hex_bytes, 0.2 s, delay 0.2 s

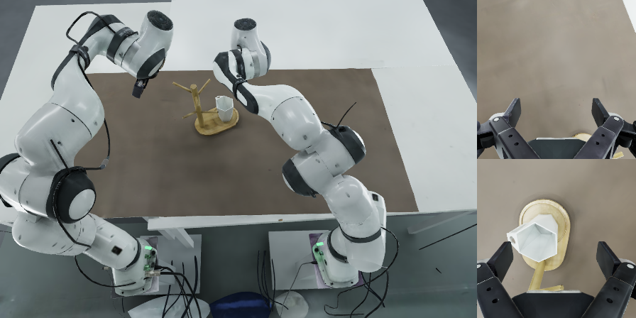R 5 911 775, -6 100 7, 55 9 -83, 88. L -350 788 691, -44 89 12, 23 -2 97, 88. Camera 1118, 0 89 45, 100 0 0

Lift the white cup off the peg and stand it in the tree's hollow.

done
